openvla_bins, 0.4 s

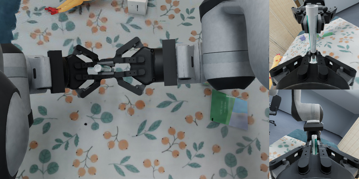R -62 -47 728, -99 5 15, -5 -100 -2, 15. L -69 -49 819, 89 -8 45, 8 100 3, 15. Camera 860, 0 -40 -92

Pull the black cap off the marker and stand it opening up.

128 128 128 129 128 128 0 129 128 132 129 128 128 1
